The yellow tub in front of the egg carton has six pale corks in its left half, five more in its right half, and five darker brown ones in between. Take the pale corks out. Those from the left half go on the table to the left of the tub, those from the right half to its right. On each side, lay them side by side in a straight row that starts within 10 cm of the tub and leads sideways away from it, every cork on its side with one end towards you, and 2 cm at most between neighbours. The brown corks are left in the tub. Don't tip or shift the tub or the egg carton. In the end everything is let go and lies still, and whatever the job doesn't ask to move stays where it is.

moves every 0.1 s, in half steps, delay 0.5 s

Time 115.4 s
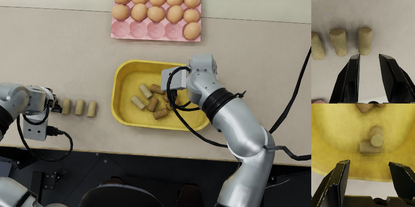C575 R526709310516599496502504600050e538651275 L433714310491596526403486518023e420648268

R503494504 L504480499
R503494504 L504478499
R503494504 L504480499
R503494504 L504484501
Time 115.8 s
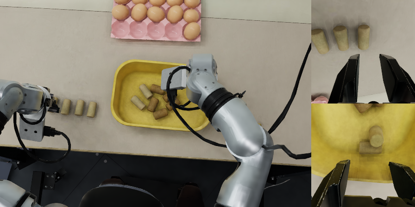C575 R526709310516599496503504600050e537652275 L433709309491597524403486519026e419647266

R502496502 L504490501
L504494501
L504496501
L504496501
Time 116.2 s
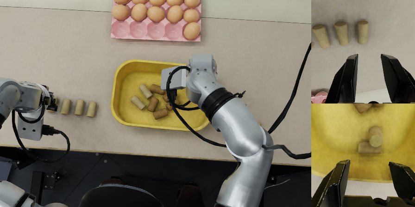C575 R526709310516599496503503600050e537652275 L433706308490596524403485519028e419646265

L504496501
L504498501
hold
hold
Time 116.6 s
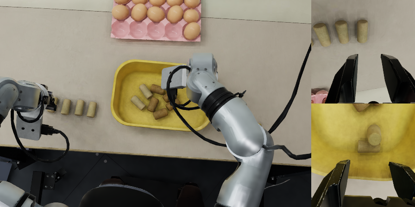C575 R527709311516599497503503600050e537651275 L433705308490597524403486519028e419646265

hold
R498516500500498500500
R494532503
R496546501500496500500
R500550500
